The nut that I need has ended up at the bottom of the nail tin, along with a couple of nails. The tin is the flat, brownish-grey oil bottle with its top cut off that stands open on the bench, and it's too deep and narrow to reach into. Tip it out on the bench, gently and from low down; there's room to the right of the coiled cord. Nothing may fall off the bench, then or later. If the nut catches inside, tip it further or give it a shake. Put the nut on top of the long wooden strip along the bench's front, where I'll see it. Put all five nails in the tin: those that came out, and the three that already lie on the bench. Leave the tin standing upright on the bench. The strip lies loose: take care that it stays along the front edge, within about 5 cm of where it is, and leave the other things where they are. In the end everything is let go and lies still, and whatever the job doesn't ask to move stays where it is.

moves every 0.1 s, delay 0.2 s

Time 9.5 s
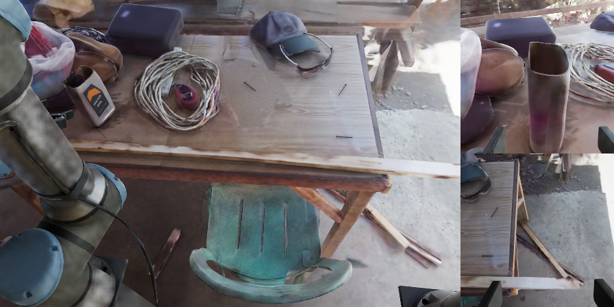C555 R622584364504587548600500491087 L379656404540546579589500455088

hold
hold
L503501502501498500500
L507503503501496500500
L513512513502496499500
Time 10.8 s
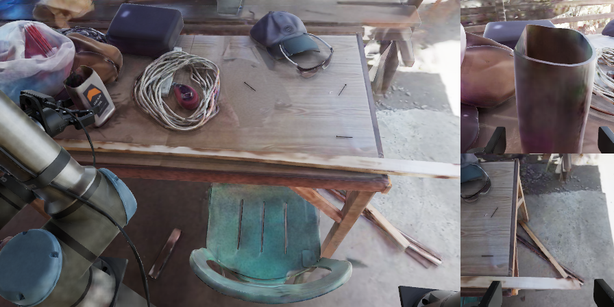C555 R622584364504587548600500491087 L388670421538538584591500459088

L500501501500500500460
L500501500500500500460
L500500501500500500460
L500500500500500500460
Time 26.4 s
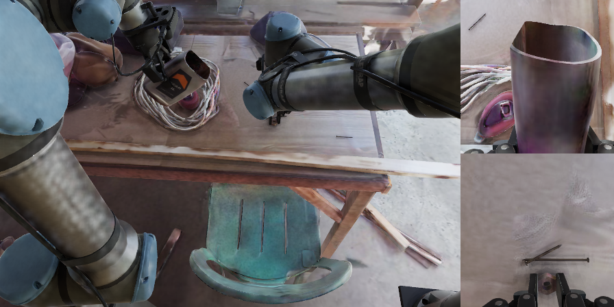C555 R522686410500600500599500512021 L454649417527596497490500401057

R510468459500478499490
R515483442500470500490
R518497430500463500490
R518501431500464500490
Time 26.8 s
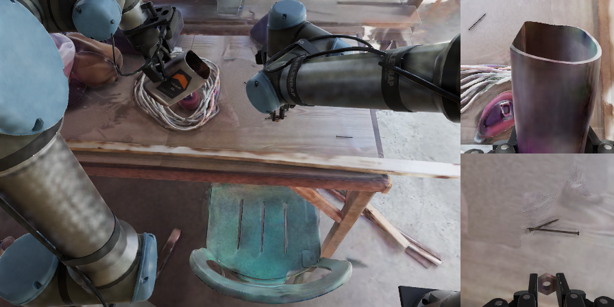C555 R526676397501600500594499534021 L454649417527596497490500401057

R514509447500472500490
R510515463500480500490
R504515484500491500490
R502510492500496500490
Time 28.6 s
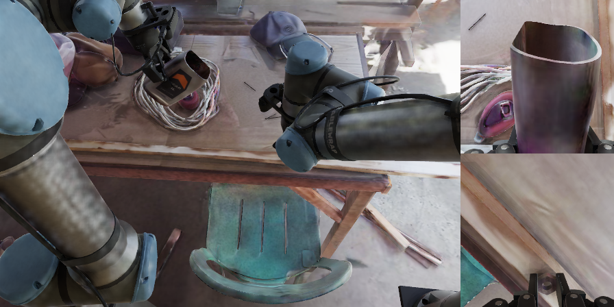C555 R531681375500600500574500568021 L454649417527596497490500401057

R500501499500500500515
R500495499500500500515
R500490499500500499508
R504481502500498500500
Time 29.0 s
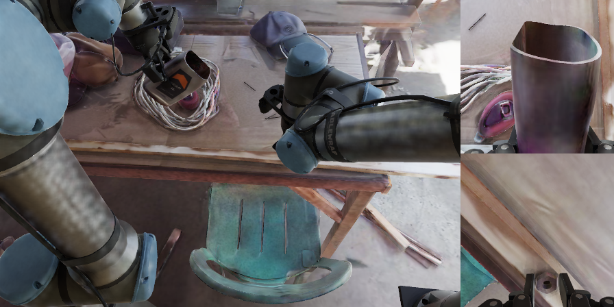C555 R532681375500600500574500568036 L454649417527596497490500401057

R508477505501496500500
R528486514501486500500
R544497520500478500500
R562511528500470500484
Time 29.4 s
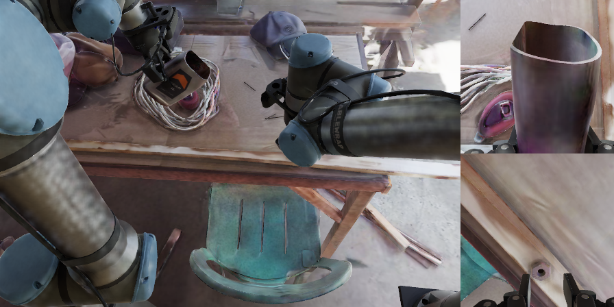C555 R535675376501600500570499572036 L454649417527596497490500401057

R566517530500468500484
R568522531500467500485
R568522530500468500500
R554519523500475500500
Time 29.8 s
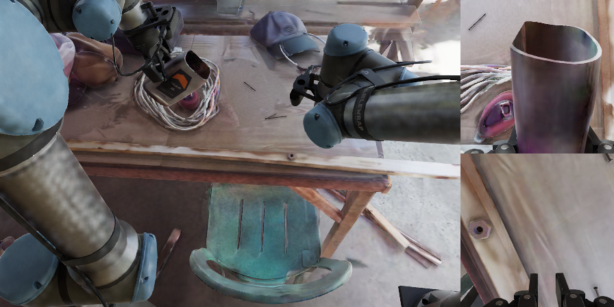C555 R558680387500600501537499593020 L454649417527596497490500401057

R540516517500481500500
R519510508500491500500
R509505504500496500500
hold
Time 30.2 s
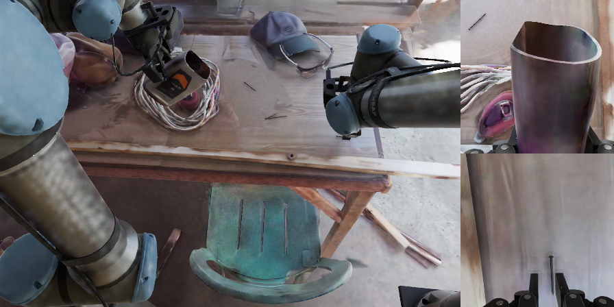C555 R574686394500600500511500599020 L454649417527596497490500401057

hold
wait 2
R499500500500500500493
R498501500500500500493
R497501500500500500494
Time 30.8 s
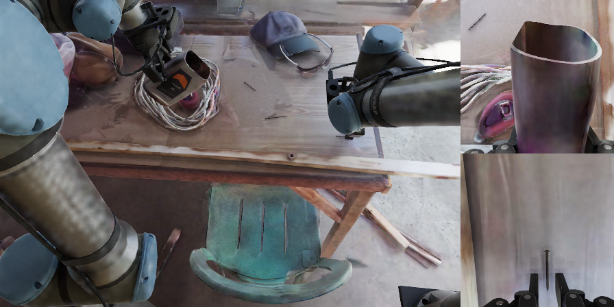C555 R574686394500600501511499599019 L454649417527596497490500401057

R497501501
R497500501
R498501501
R498501501
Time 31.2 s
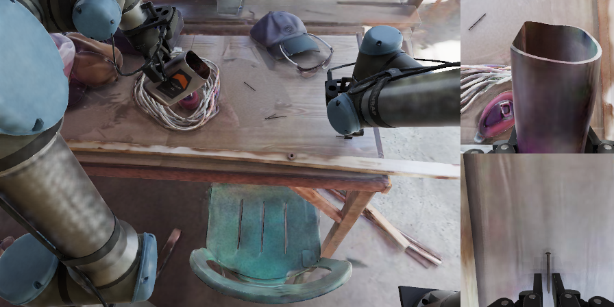C555 R574687394500600500511500599013 L454649417527596497490500401057

hold
R499501501
R499501501
hold
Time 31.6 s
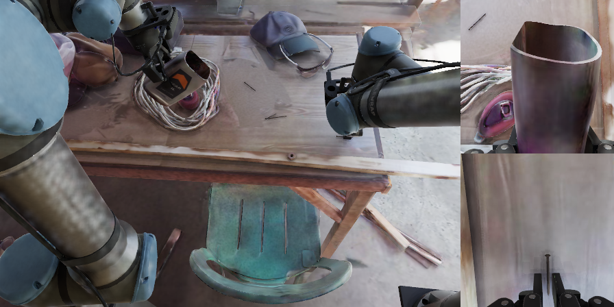C555 R573687394500600501511499599013 L454649417527596497490500401057

R499501500
hold
R500501500
hold
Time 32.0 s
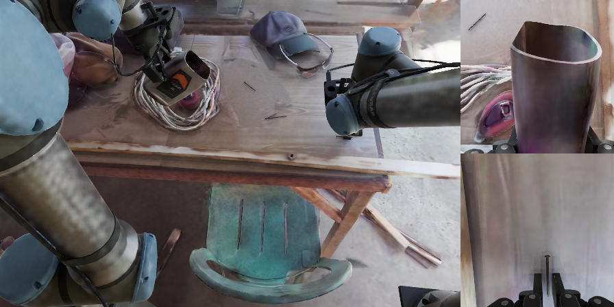C555 R573688394500600501511499599013 L454649417527596497490500401057

R500501500
R500501500
R500502500
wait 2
R500501501
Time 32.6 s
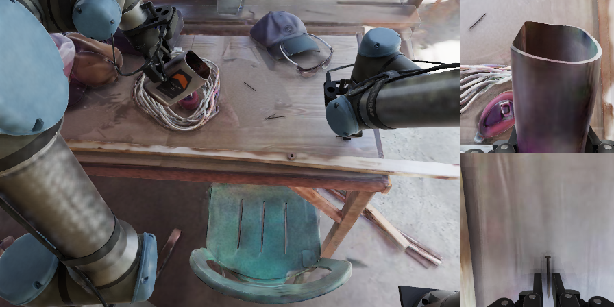C555 R573688394500600501511499599013 L454649417527596497490500401057

hold
R500501500
R499501500
hold
hold
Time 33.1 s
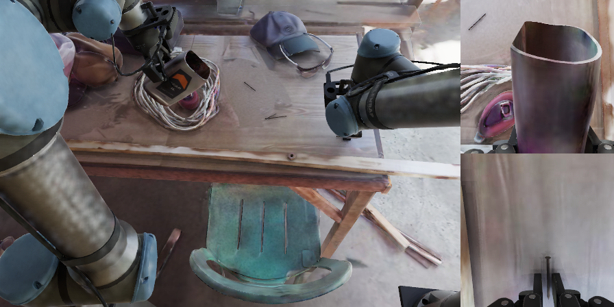C555 R573689394500600501511499599013 L454649417527596497490500401057

R500501500
R500501500500500500487
R499501500500500500487
R499500500500500500488
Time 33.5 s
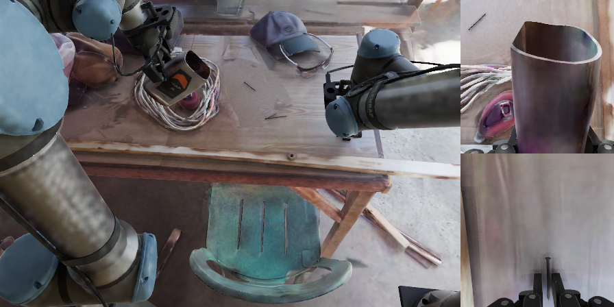C555 R573689394500600501511499599012 L454649417527596497490500401057

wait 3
R500497500
R500494500
R496481502
R490469504500500501498
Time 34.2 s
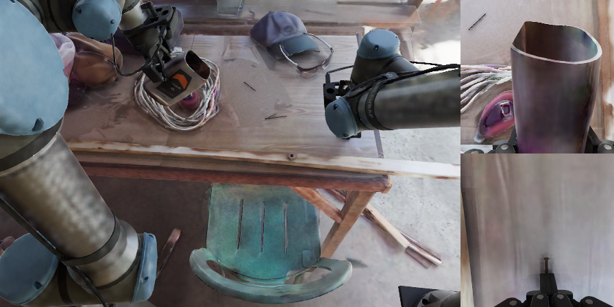C555 R573689394500600500511500599001 L454649417527596497490500401057

R470458508501500504498
R453456511501500507498
R437454515501499510498
R432453517501499511498
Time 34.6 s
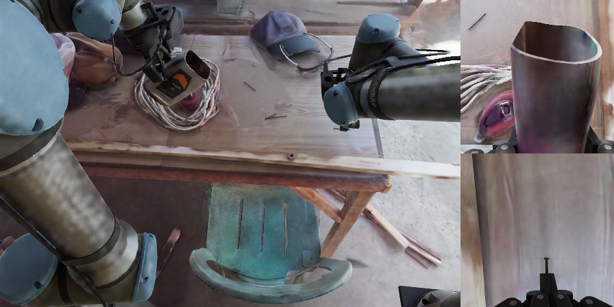C555 R564677396496600501511500599001 L454649417527596497490500401057

R429453517501499511498
R429453517501500511498
R429455517501500510498
R429455517501500511498
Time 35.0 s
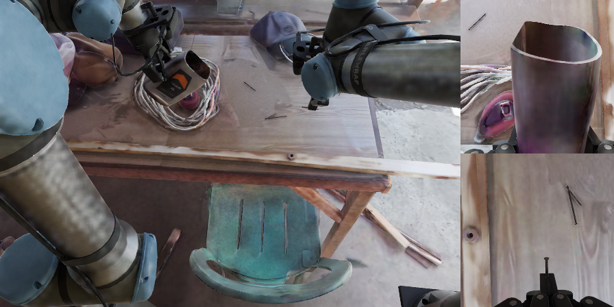C555 R540660402483599502510500599001 L454649417527596497490500401057

R429457516501500510498
R430460516501500511498
R429472516501500510498
R430483517501499511498
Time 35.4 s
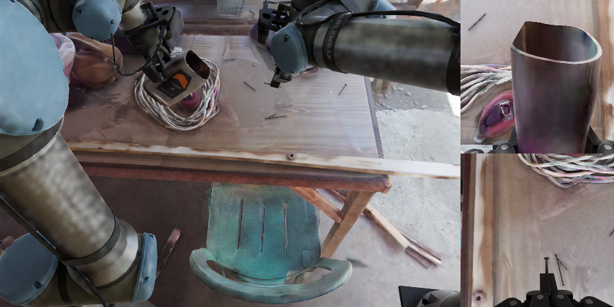C555 R514644408471596503510500599001 L454649417527596497490500401057

R441493514501499509498
R454497511501500507498
R475499506500500504498
R487499503
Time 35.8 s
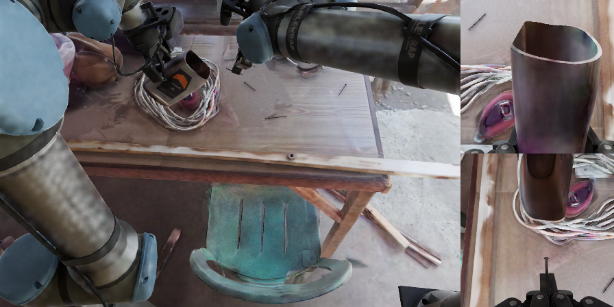C555 R492640413460591504510500600001 L454649417527596497490500401057

R498499501
hold
hold
hold
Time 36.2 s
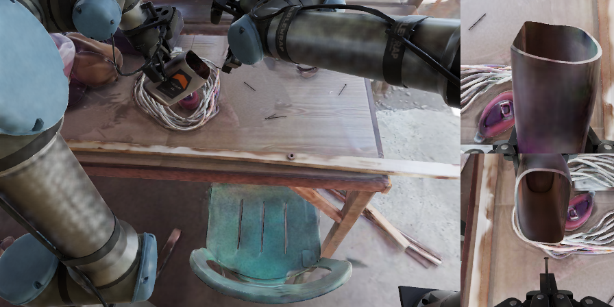C555 R489640414458591504509500600001 L454649417527596497490500401057

R494500500
R488501500
R470502501
R457503502
R457503501
R467503500
R484502500
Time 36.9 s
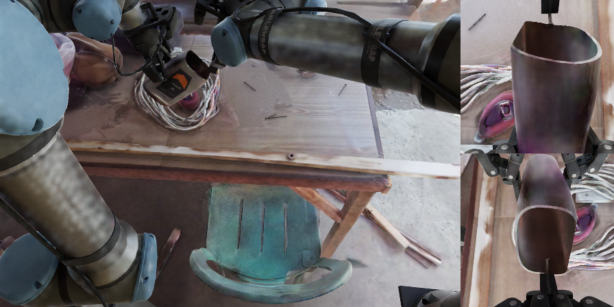C555 R476641415458591504509500600001 L454649417527596497490500401057

R492501500
R500500500500500500514
R500500500500500500508
R510499499500500500508
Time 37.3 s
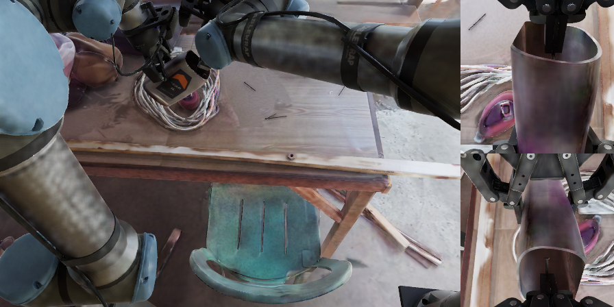C555 R472641415458591504509500600002 L454649417527596497490500401057

R520498498
R539497503500504498500
R550495509500508496500
R551510526499518490510
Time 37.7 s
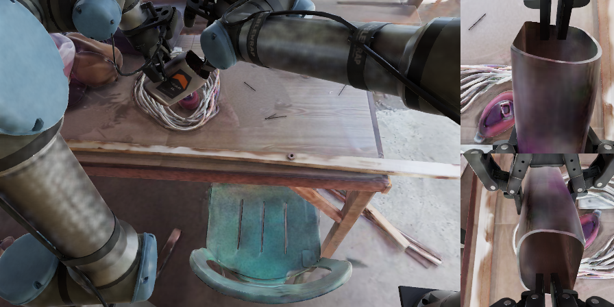C555 R477642414459591504510500600009 L454649417527596497490500401057

R542525538497524486510
R533550549495530483510
R532566551493531484500
R531577551491532484500
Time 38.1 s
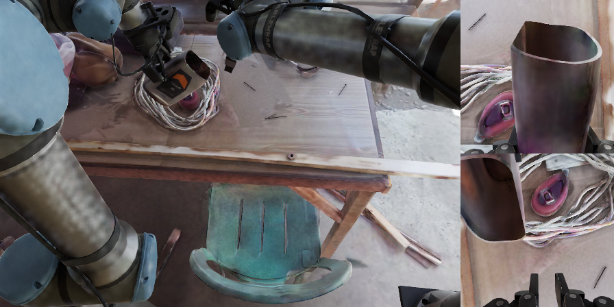C555 R494649426475596510536500593019 L454649417527596497490500401057

R530578551490532485500
R525573542490526488500
R520567533492521492500
R511544517496511496500
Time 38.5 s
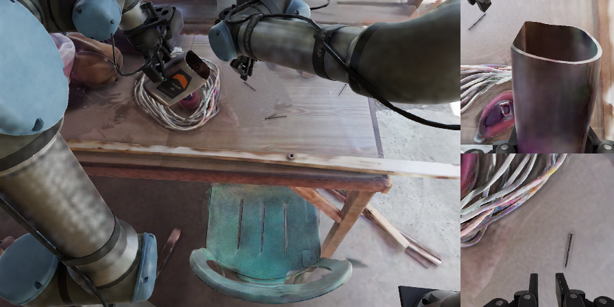C555 R505677444497600504569500572020 L454649417527596497490500401057

R505527508498505498500
R501508501
R500505500
hold
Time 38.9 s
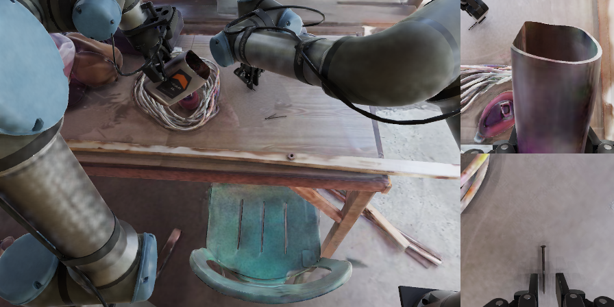C555 R508689448500600500576500566020 L454649417527596497490500401057

hold
R500501500500501500493
R500501500500500500493
R500502500500500500493
R500503500
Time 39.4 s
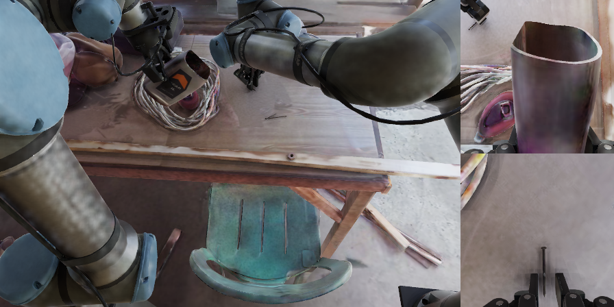C555 R508689448500600500576500565013 L454649417527596497490500401057

R500503500
R500503499
R500502499
R500502499
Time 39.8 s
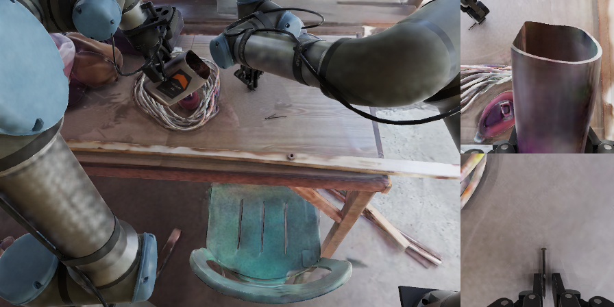C555 R508690449500600500576500566013 L454649417527596497490500401057

hold
R500502500
R500502500
R500502500
R500500500
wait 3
R500500500500500500486
R500501500500500500486
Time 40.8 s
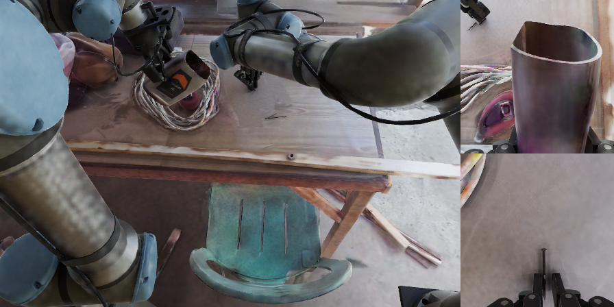C555 R508690448500600500576500565013 L454649417527596497490500401057

R500501500500500500488
hold
hold
hold
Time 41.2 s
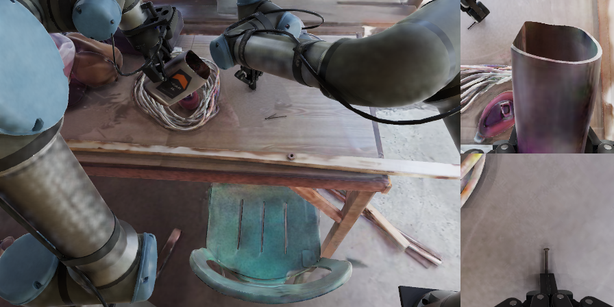C555 R508690448500600500576500565001 L454649417527596497490500401057

R500495500
R500489500
R498465497501498501498
R495442495503496502498
R487421480506487506498
R482417467508479509498
R475415454510472513498
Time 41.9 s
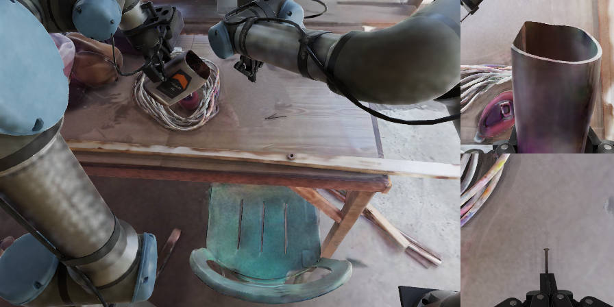C555 R506674446498600502572500569001 L454649417527596497490500401057

R473416451511470515498
R472437447509468517498
R472453448508468517498
R469478454505472516498
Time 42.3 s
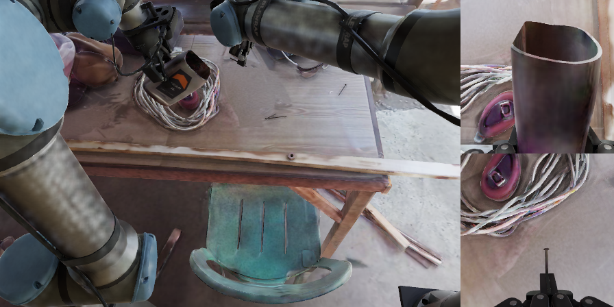C555 R497646429478597510542500591001 L454649417527596497490500401057

R466489460504476514498
R460499477502485509498
R456501489501491505498
R460501501
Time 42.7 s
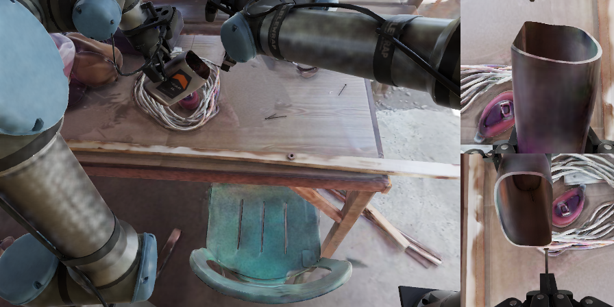C555 R485641414459591505512500599001 L454649417527596497490500401057

R467502502
R482500502
R491500501
hold
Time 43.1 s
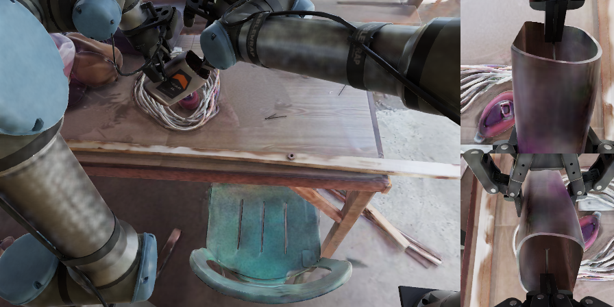C555 R473642415458591504509500600001 L454649417527596497490500401057

hold
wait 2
R500499500501500500514
R500499500501500500508
R510498499500500500508
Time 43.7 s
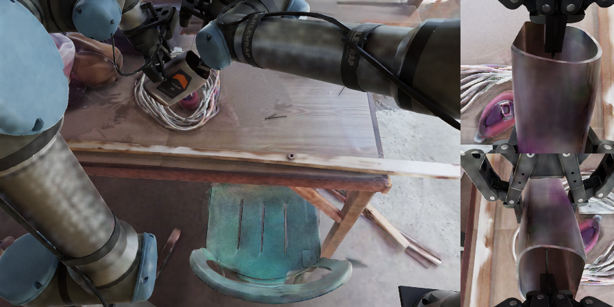C555 R472642415458591504509500600001 L454649417527596497490500401057

R520497498
R543496496500499498500
R557496496500498496500
R567510498500496490510
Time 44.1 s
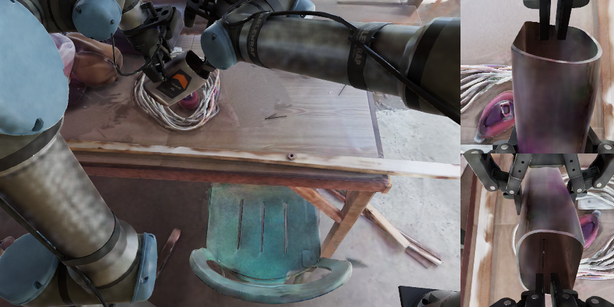C555 R478642414459591504509500600009 L454649417527596497490500401057

R566525501499494486510
R564550502500492482510
R563564502500491482500
R561577502500491482500
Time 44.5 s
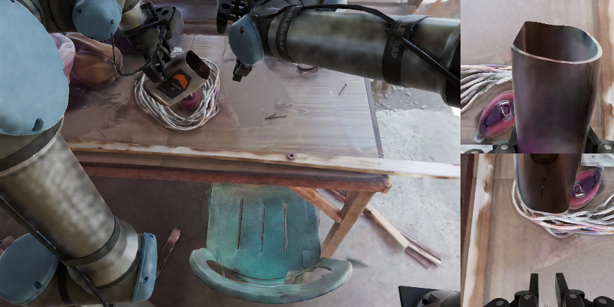C555 R502649414473596501502500600019 L454649417527596497490500401057

R560578503500492482500
R550572503501493485500
R539565502501495488500
R521543501501497494500
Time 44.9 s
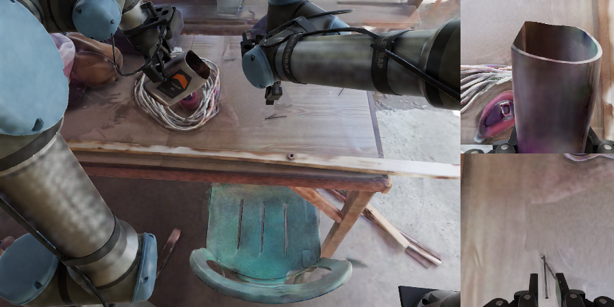C555 R523677415495600500492500600020 L454649417527596497490500401057

R511525500
R502508499
R501504499
hold
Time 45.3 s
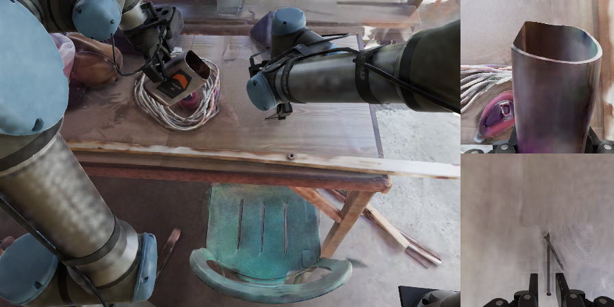C555 R528688415500600500489500599020 L454649417527596497490500401057

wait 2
R501501501500500500492
R502501502500500500492
R502501502500500500492
R501500502
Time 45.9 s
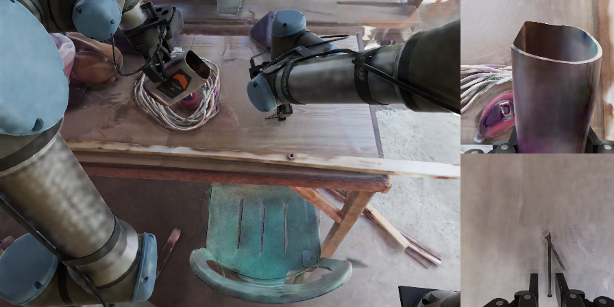C555 R529689415500600500489500599012 L454649417527596497490500401057

R500500501
R500501501
hold
hold
R500501500
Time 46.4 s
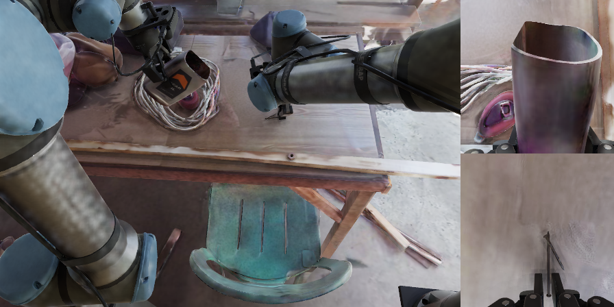C555 R529689415500600500489500599012 L454649417527596497490500401057

hold
R500502500
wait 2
R501501500
hold
R500502500
hold
R500502499
R500500500
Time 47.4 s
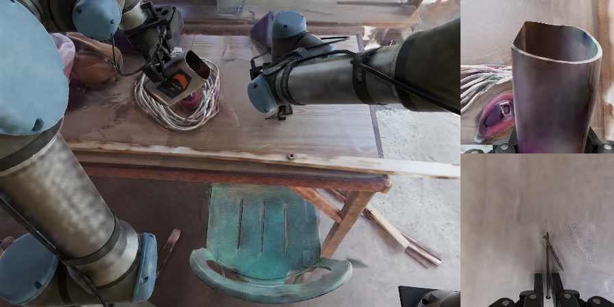C555 R529690416500600501489499599011 L454649417527596497490500401057

hold
R500499499
hold
R500499500500500500488
R500500500500500500488
R500500500500500500489
hold
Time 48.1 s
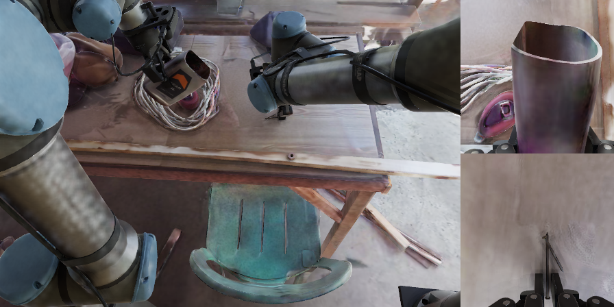C555 R529690415500600501489499599002 L454649417527596497490500401057

hold
hold
R500498500
R501497500
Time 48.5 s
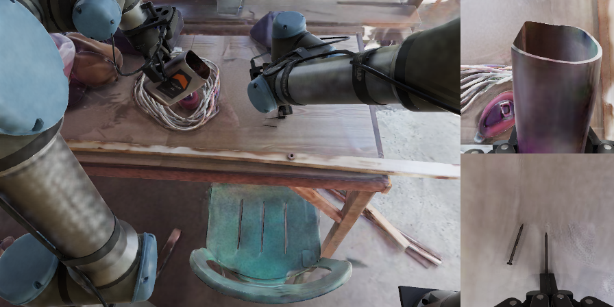C555 R529690415500600501489499599002 L454649417527596497490500401057

R504490500
R506484501
R507478501
R506477501
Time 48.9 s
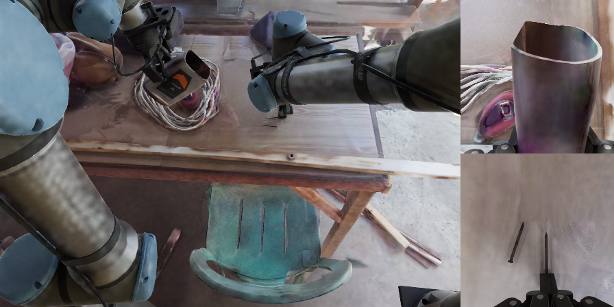C555 R530688415500600500489500599002 L454649417527596497490500401057

R502463501
R499451501500501502498
R482433500500503507498
R468425497499505511498
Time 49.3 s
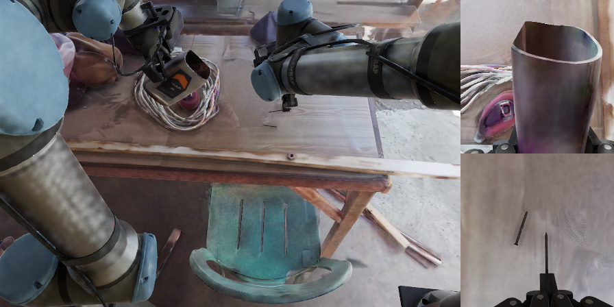C555 R531679415500600500489500599002 L454649417527596497490500401057

R450420496499507516498
R442423495499508518498
R437442495500509520498
R437460494500509520498
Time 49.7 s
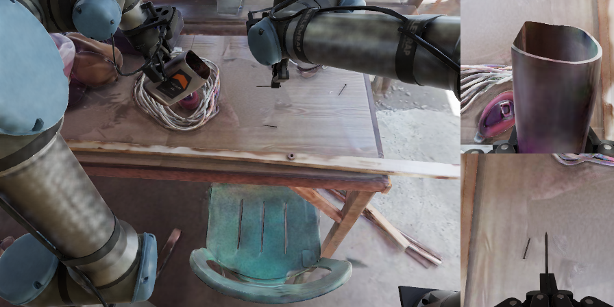C555 R516650415483599500497500600002 L454649417527596497490500401057

R437482496501508518498
R437492496501507515498
R438502500501504509498
R439505502500502504498
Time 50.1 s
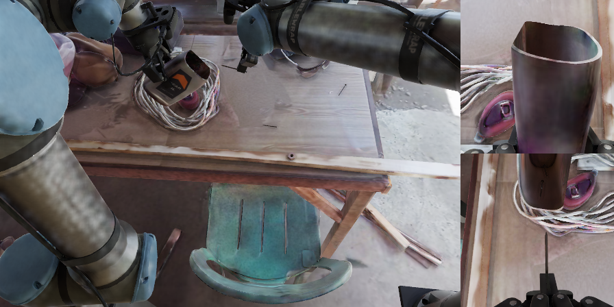C555 R493640413461592504508499600002 L454649417527596497490500401057

R450503504
R461502503
R481501501
R491500501
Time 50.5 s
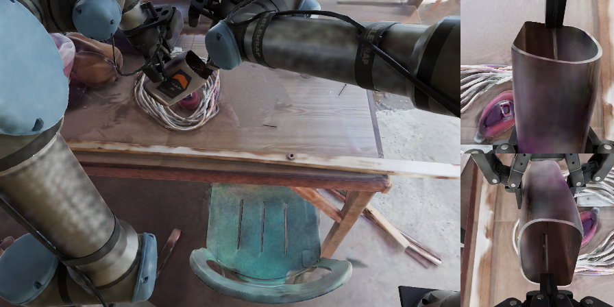C555 R475641414458591504510500600002 L454649417527596497490500401057

hold
hold
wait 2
R500500500500500500514
R500500500500500500508
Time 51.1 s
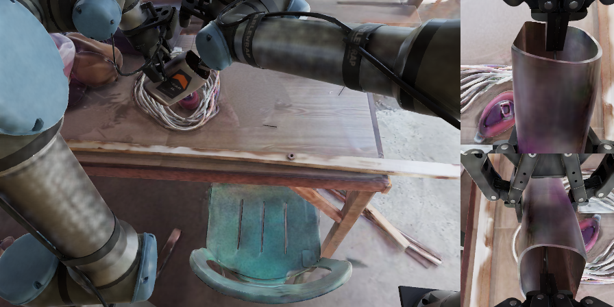C555 R473641414458591504510500600002 L454649417527596497490500401057

R510499499500500500508
R520498498
R542497495500501498500
R555495494500501496500
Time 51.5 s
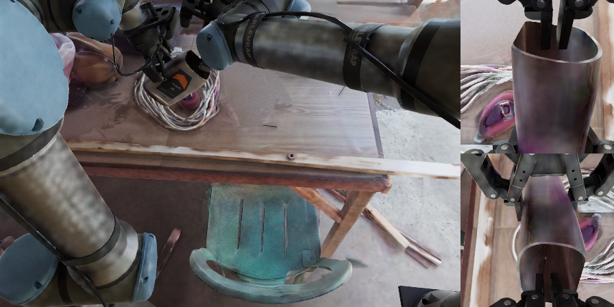C555 R476642414459591504510500600009 L454649417527596497490500401057

R563510492499503489510
R560525491498504484510
R556550490497505481510
R555564490497505480500
